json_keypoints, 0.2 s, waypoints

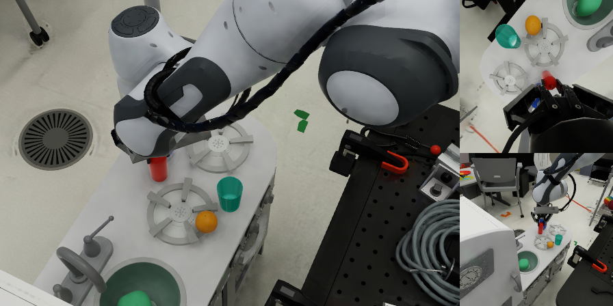R 686 -47 89, 0 2 -100, 63 78 2, 35. Camera 284 424 1072, 24 -46 -85, -88 -47 0
{"arm": {"points": [685.2, -49.9, 208.9, 668.5, -68.3, 88.4, 702.7, -25.9, 89.5]}}

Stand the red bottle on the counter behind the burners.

{"arm": {"points": [688.0, -47.3, 202.8, 681.2, -55.4, 82.8, 694.3, -40.0, 82.8]}}
